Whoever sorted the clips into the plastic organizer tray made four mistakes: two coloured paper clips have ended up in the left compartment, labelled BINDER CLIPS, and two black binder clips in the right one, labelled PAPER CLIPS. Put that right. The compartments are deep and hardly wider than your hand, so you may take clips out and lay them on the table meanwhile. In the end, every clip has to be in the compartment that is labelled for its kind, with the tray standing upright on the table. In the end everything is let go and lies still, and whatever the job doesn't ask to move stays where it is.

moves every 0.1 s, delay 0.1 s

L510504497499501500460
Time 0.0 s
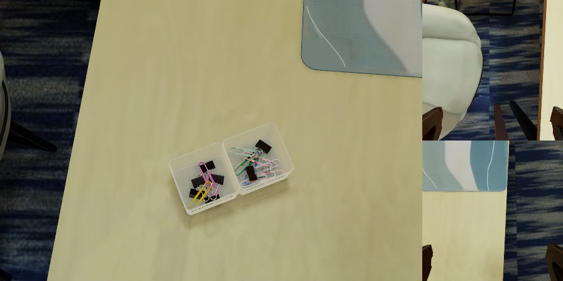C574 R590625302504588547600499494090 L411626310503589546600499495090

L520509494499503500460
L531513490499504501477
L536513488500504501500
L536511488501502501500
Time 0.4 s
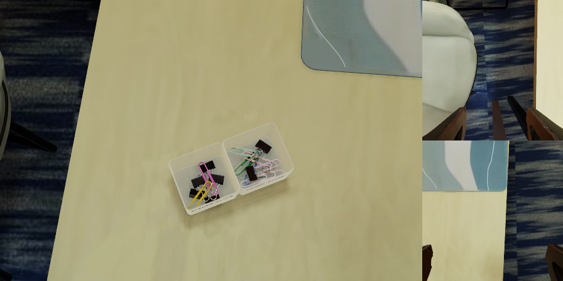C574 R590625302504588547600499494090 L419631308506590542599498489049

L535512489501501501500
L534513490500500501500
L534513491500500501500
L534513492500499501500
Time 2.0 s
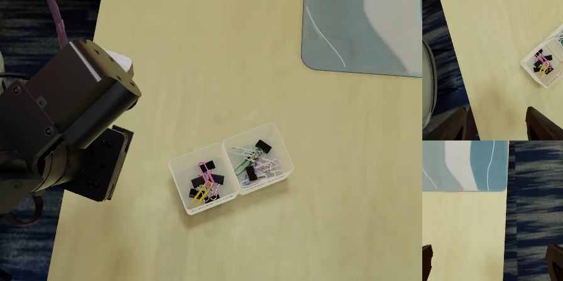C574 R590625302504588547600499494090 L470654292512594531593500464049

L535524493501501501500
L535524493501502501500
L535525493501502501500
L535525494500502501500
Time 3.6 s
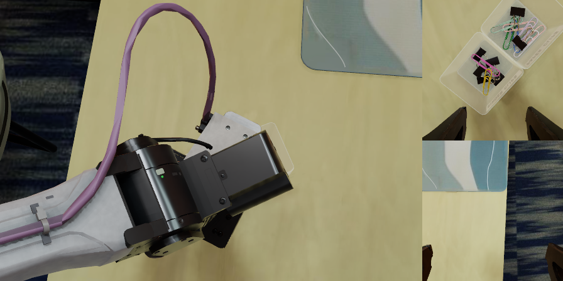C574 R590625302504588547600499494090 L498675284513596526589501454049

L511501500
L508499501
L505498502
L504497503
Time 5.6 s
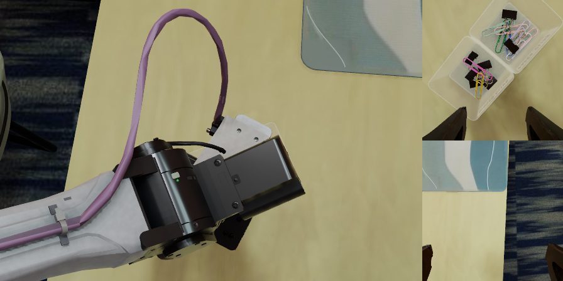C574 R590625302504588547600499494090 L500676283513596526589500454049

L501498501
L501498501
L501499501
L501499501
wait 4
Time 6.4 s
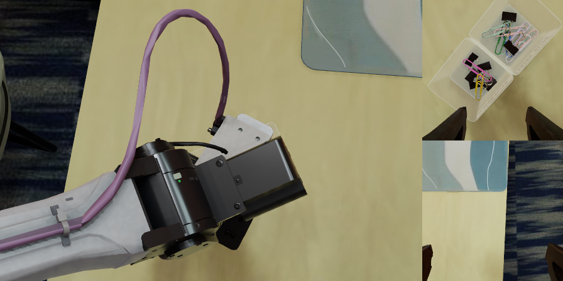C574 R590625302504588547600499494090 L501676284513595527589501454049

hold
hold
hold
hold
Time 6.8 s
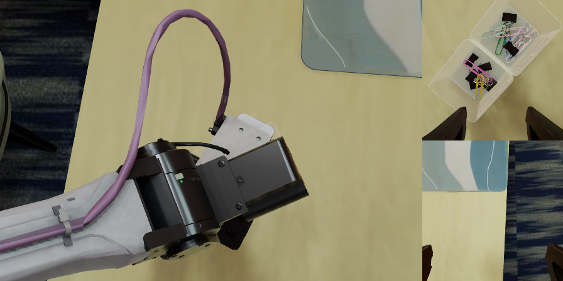C574 R590625302504588547600499494090 L501676284513595528589502454049

hold
hold
hold
L502500502497504501475
L504500503495507501475
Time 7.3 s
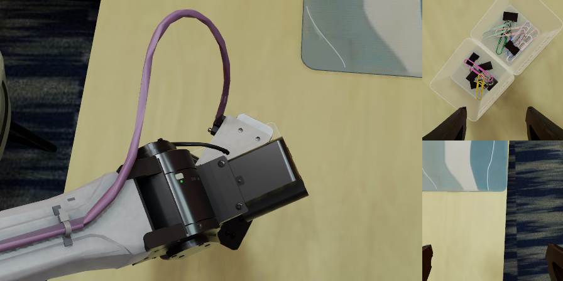C574 R590625302504588547600499494090 L501676284512595527589502454043

L507500506492514502487
L508501506488519503500
L508502508486523504500
L508503505484525504500
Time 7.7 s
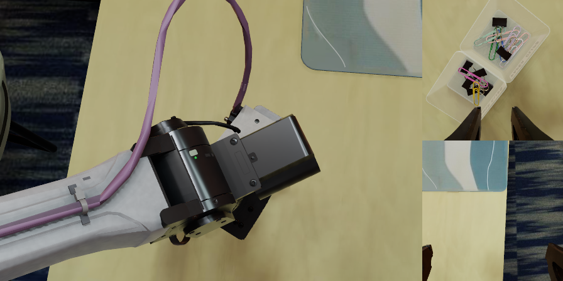C574 R590625302504588547600499494090 L504675286513597521583501445025

L507504502483527505500
L506504500483528505500
L505504500483528507500
L503505500483527508500
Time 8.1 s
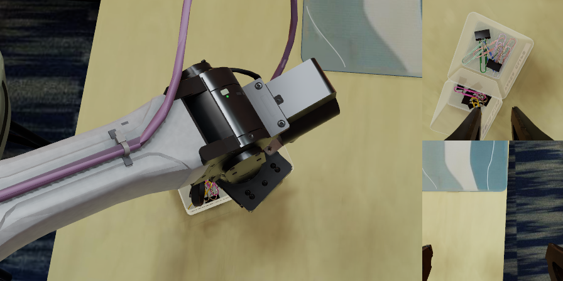C574 R590625302504588547600499494090 L509676291511599506569496428025

L502505499483527509500
L499506498483526509500
L494504494485519508500
L491505493487515507500
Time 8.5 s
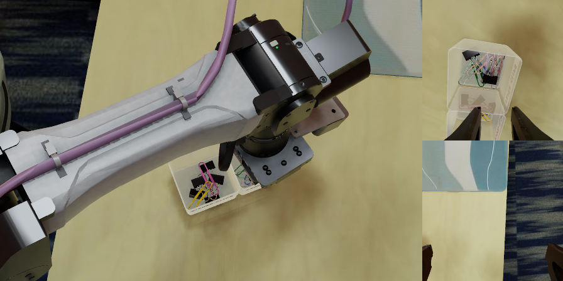C574 R590625302504588547600499494090 L514677295504600494551492414025

L490505492488512506500
L493506495489511504500
L494507497490508503500
L493509496492505503500
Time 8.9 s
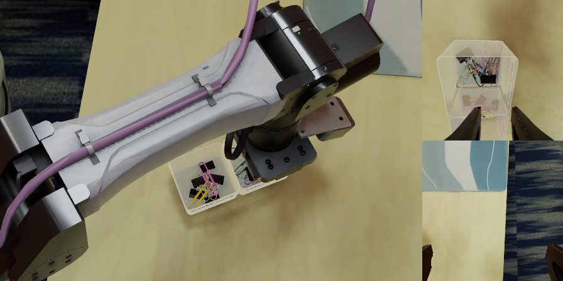C574 R590625302504588547600499494090 L514679294498599487541489409025

L494508496493503501500
L495507496494502500500
L496506496494501500500
L496506496494501500500
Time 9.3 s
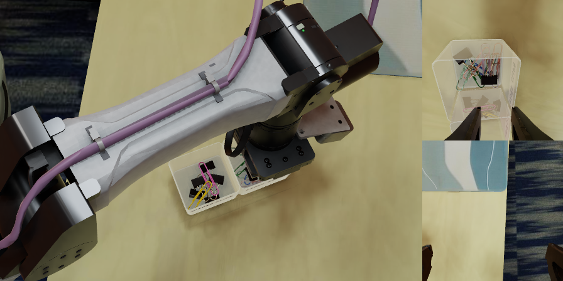C574 R590625302504588547600499494090 L513680294496599485538488408025

L496506496495500500500
L496506496495500500500
L495506496495500500500
L495506496495500500500
L495505496495500500500
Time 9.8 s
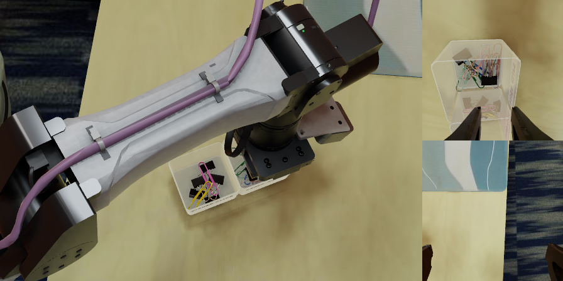C574 R590625302504588547600499494090 L513680294496599485538488408025

L496504497495500500500
L496504497495500500500
L496503497495500500500
L496504497495500500500
L496503497495500500500
L496504497495500500500
L496503497495500500500
L496504497495500500500
L496503497495500500500
L496504497495500500500
L496503497495500500500
L496504497495500500500
L496504497495500500500
L496503497495500500500
L496503497495500500500
L496504497495500500500
L496504497495500500500
L496503497495500500500
L495508497495500500500
L494513497495500501500
L493521497494500501500
L493525497494500501500
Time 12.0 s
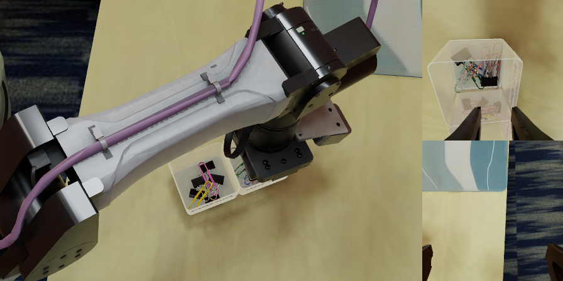C574 R590625302504588547600499494090 L513682294495599485538488408025

L494524498495500500500
L496523499495500499500
L497520499496500499500
L497518499496500499500
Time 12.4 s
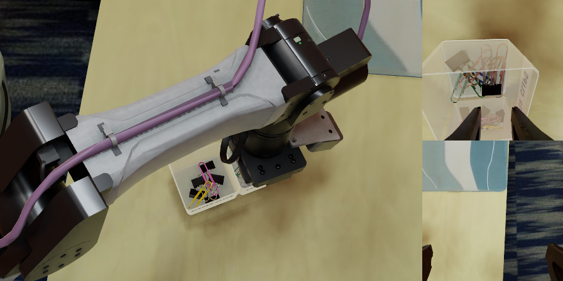C574 R590625302504588547600499494090 L512687294494598484538487408025

L497517498495500499500
L496515498495500499500
L496515497495500500500
L495515497495500500500
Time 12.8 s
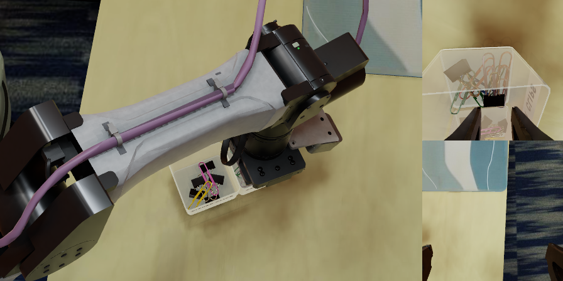C574 R590625302504588547600499494090 L512690294495599484538487408025

L495514497495500500500
L494513496495500500500
L495512496495500500500
L495510497495500500500
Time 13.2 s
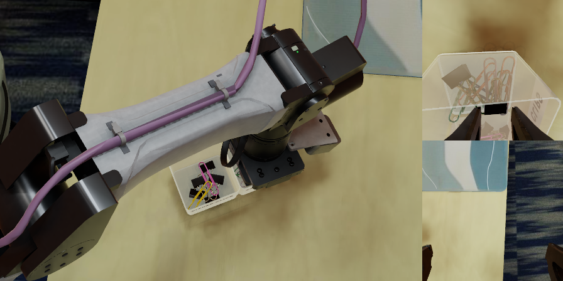C574 R590625302504588547600499494090 L512692294495599484538487408025

L495508497495500500500
L494508496495500500500
L494508496495500501500
L494507496495500501500
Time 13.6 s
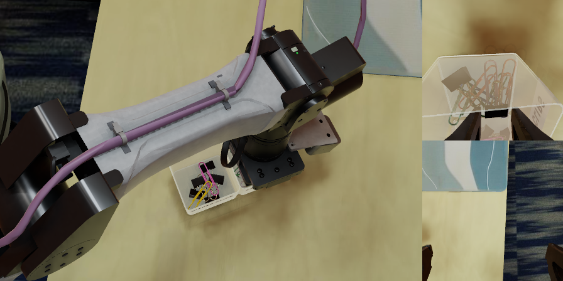C574 R590625302504588547600499494090 L512693294495599485538488408025

L494507496495500501500
L494506496495500500500
L494506496495500500500
L494506496495500500500
L494505496495500500500
L494506496495500501500
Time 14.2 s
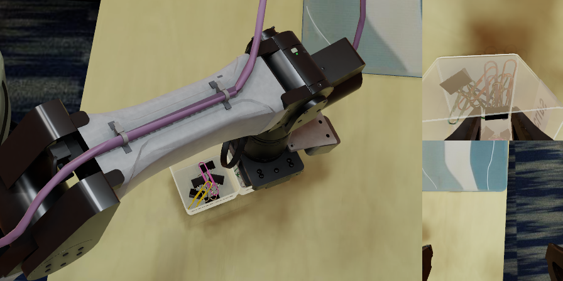C574 R590625302504588547600499494090 L512693294495599484538487408025

L495504497495500500500
L496503497496500500500
L496503497496500500500
L496503497496499500500
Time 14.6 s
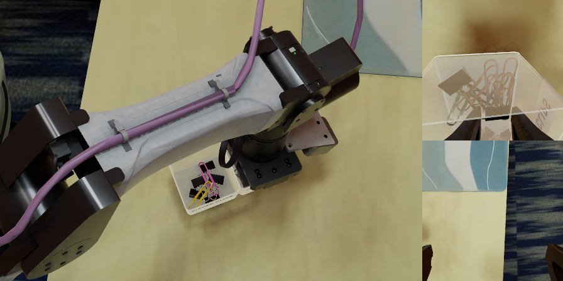C574 R590625302504588547600499494090 L512694294495598483538486408025

L496503497496500500500
L496503497496500500500
L496503497496500500500
L496503497496499500500
L496503497496499501500
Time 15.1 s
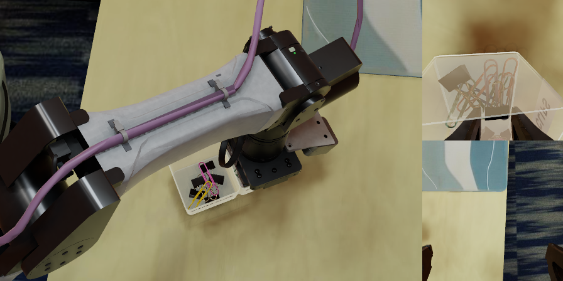C574 R590625302504588547600499494090 L512694294495598483538486408025

L497503498497500501500
L497503497
L497502497
L498501497
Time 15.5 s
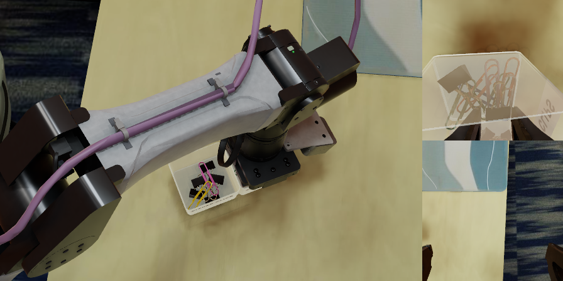C574 R590625302504588547600499494090 L511694294495598482538485409025

L498501497
L497501497
L497502496
L496502496
L496502496
L497501496
L498500497
L498500497
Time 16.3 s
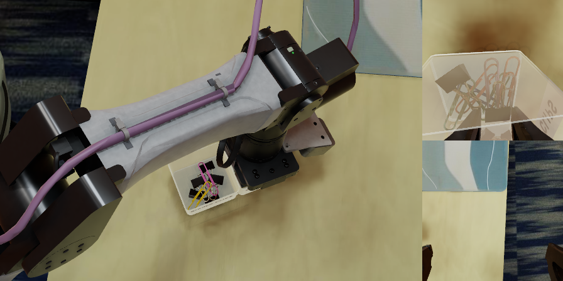C574 R590625302504588547600499494090 L511695294495598482538485409025

L498500497
L498500497
L499499498
hold
hold
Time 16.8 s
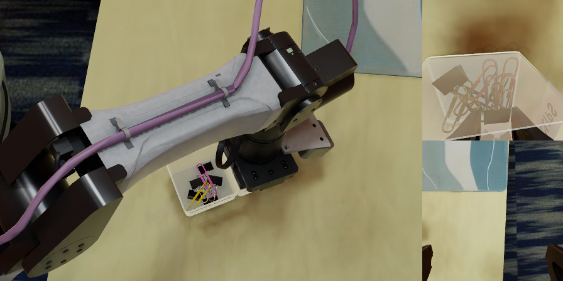C574 R590625302504588547600499494090 L511695293494598480538484409025

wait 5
L500499501
L500498502
L501498502500499500495
L501498502500499500495
L502499502501500499494
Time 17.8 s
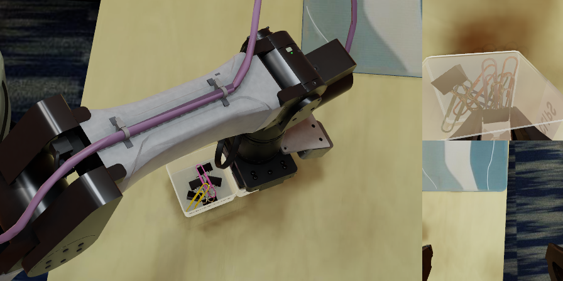C574 R590625302504588547600499494090 L510695293494598479538483409022

L502499502501500499494
L502499503501500499495
L502499503501500499495
L502495503501500499507
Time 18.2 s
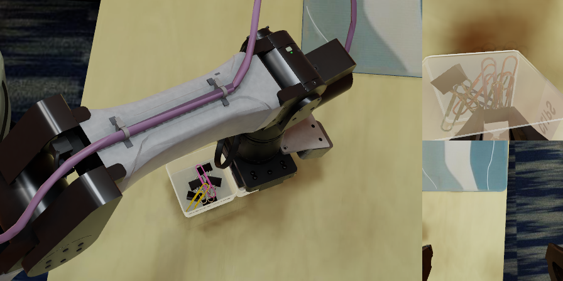C574 R590625302504588547600499494090 L510695293494598479538483409020

L502492503
L502484504
L501476506
L501465507
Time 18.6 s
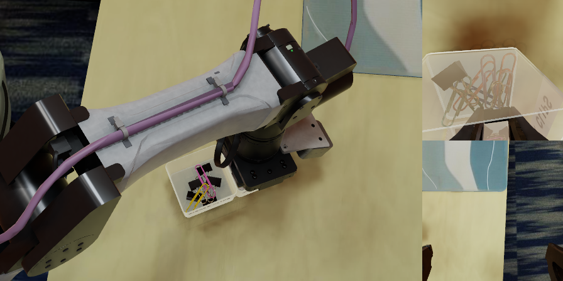C574 R590625302504588547600499494090 L510693293494598479538483409020

L500459507
L499455505
L498456501
L495471498
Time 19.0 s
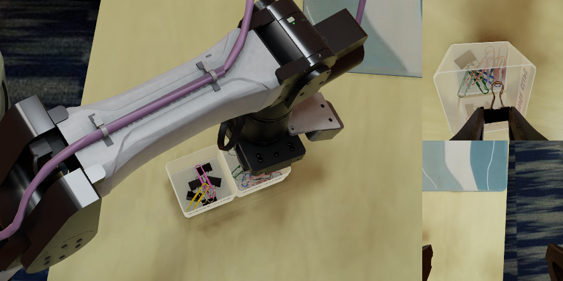C574 R590625302504588547600499494090 L512682295497598480538483409020

L494485497
L495495498499500503500
L498497500
L501497501
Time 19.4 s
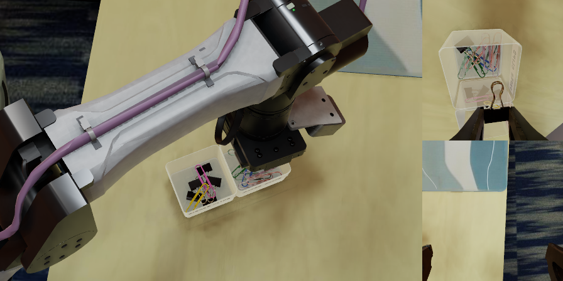C574 R590625302504588547600499494090 L510677295495598479538483409020

L501500502
L502501502
L502501502
L502501503
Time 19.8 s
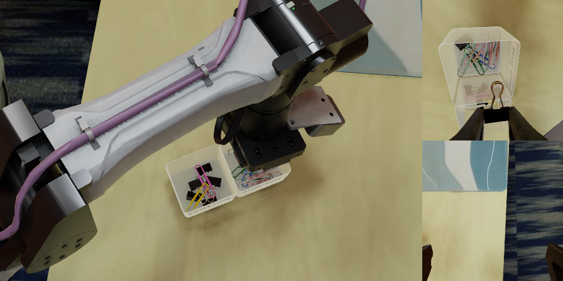C574 R590625302504588547600499494090 L510676294495598479538482409020

L502501503
L502501503
L502501502
L502501503
L502501503
L502501502
L502501502
L502501503
L502501503
L502501503
L502501503
L502501502
L502501502
L501501502
L501502502
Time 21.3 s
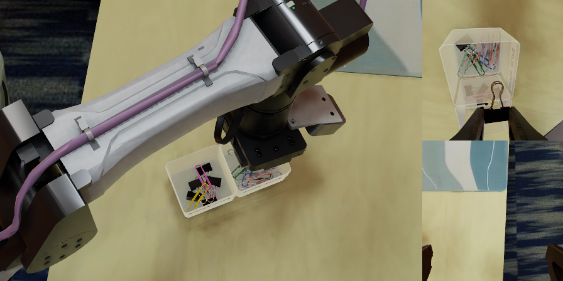C574 R590625302504588547600499494090 L510676294495598479538483409020

L501502502
L501502502
L499502501502504501500
L497502501504508501500
L494502501505515502500
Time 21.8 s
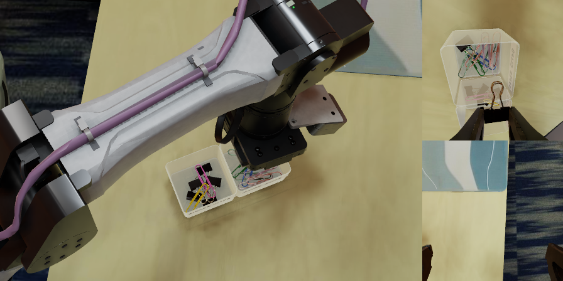C574 R590625302504588547600499494090 L510676295495598479537483409020

L491501500506521503500
L490498501507525503500
L490496500507528503500
L490493498506530502500
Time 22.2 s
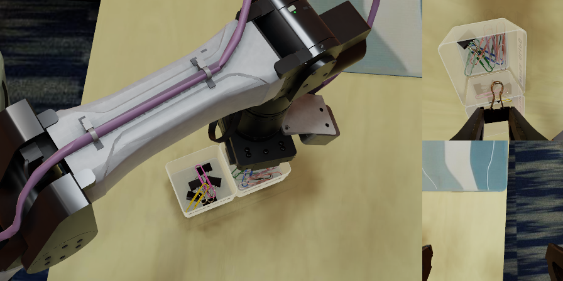C574 R590625302504588547600499494090 L507678296488598483522486403020

L490490499506530501500
L489487499506530500500
L491486501506530499500
L492486501506531499500
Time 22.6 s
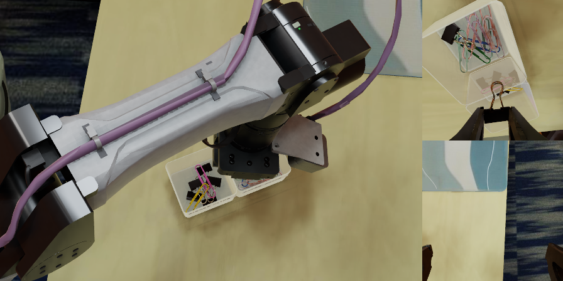C574 R590625302504588547600499494090 L503679295481597487496486401020

L493488501505531500500
L492489501505531501500
L493490501505530501500
L492489501506530501500
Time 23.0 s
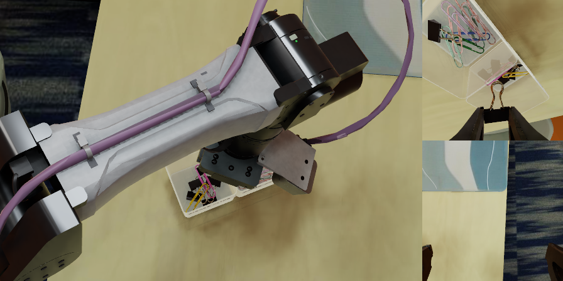C574 R590625302504588547600499494090 L500678295477597493469486406020

L492489501506530500500
L493489501506530501500
L493489502505529501500
L494491502505529502500
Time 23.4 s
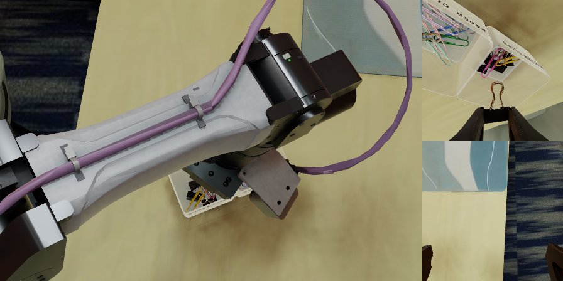C574 R590625302504588547600499494090 L497678294473596501445486418020

L493492502505529503500
L493492502506529503500
L494492502506529503500
L495492502506529503500
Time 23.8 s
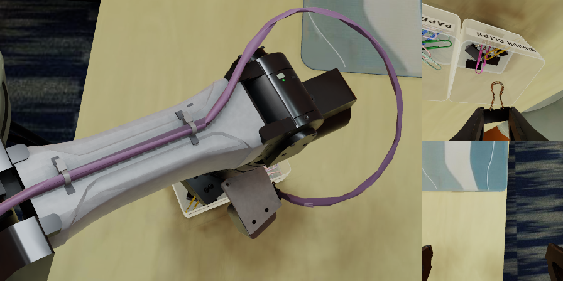C574 R590625302504588547600499494090 L494678294470595509426483435020

L497493503506529504500
L497501503506522502500
L497510503506516501500
L498517503505510499500
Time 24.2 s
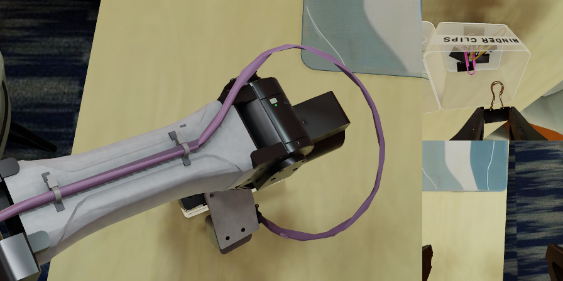C574 R590625302504588547600499494090 L492680294468593517414479453020

L502520504505506498500
L504518505505504496500
L503516506505503496500
L501514505504502497500
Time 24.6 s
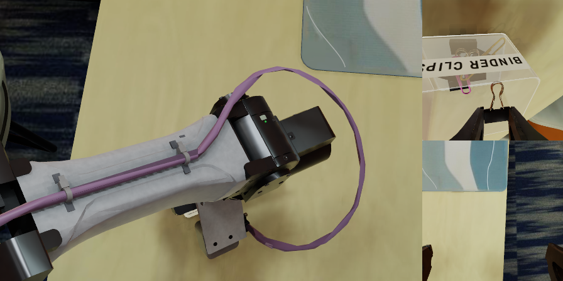C574 R590625302504588547600499494090 L490687294469593519412479458020

L501511505504502498500
L501507505504502498500
L500505504504502499500
L499503503503501500514
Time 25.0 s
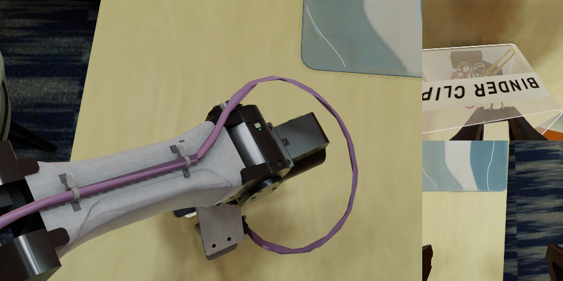C574 R590625302504588547600499494090 L491691294471593521411482459020

L499500503503501500506
L498500503
L498500502
L498499502
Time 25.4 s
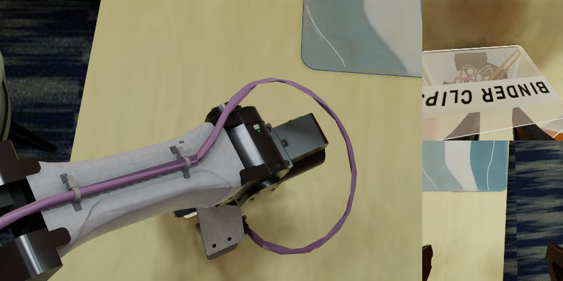C574 R590625302504588547600499494090 L491692294472594521411483459026

L497499502
L497499502
L499495501
L500490501
L503479500
L506469499
L505464499502498500495
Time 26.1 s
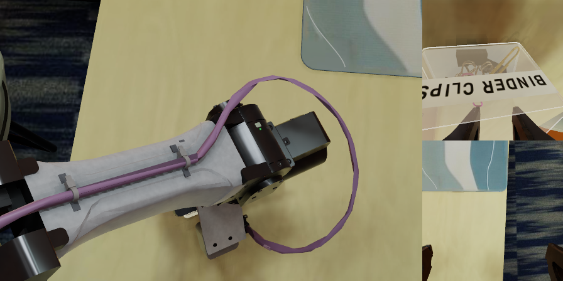C574 R590625302504588547600499494090 L492690295472594521410483459026

L501464498502495501495
L497473495500488501494
L496482494499481500495
L495491493498476499500
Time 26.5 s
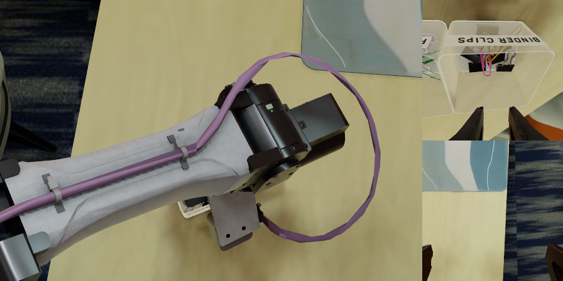C574 R590625302504588547600499494090 L494680296473594521412485454019

L495498492497473499500
L495501494496471499500
L496501495496471498500
L498500495497470498500
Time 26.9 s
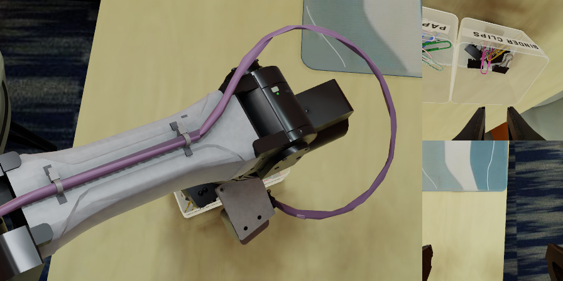C574 R590625302504588547600499494090 L494679294471595512425486435018

L498500493497471498500
L500500493496470498500
L499501493496470498500
L500500494496470497500
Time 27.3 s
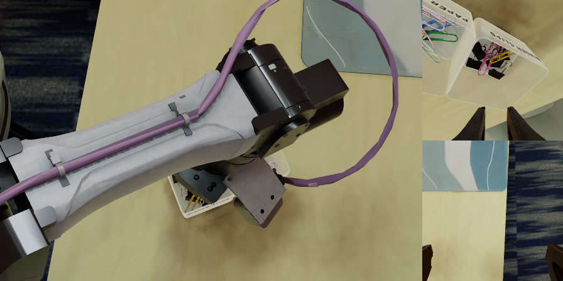C574 R590625302504588547600499494090 L494679294473596502444486418018

L500501494496470497500
L502500494496470497500
L503500494497470497500
L503500494498471497500
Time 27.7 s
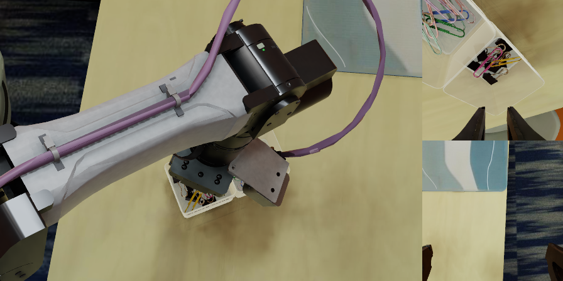C574 R590625302504588547600499494090 L493679293477597492468484407018

L504501494499471496500
L503501495501470496500
L503500496502470495500
L505496497503470494500
